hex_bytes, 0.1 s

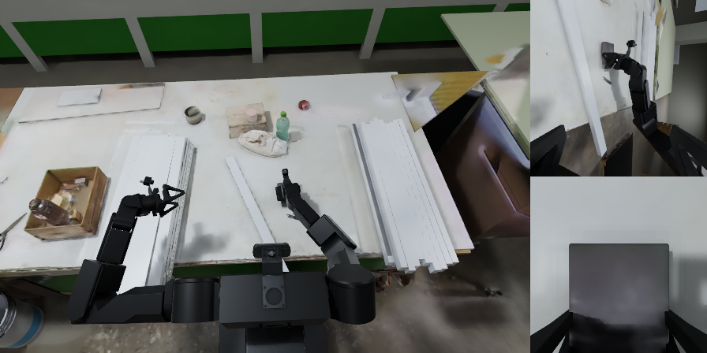R 82 1254 722, -7 90 44, 98 -1 17, 63. L -338 962 533, 79 45 42, 47 -88 6, 89. Camera 1273, -1 84 55, 100 2 0

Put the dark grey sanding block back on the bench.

8068037FC800800800B558008008008008008001A0
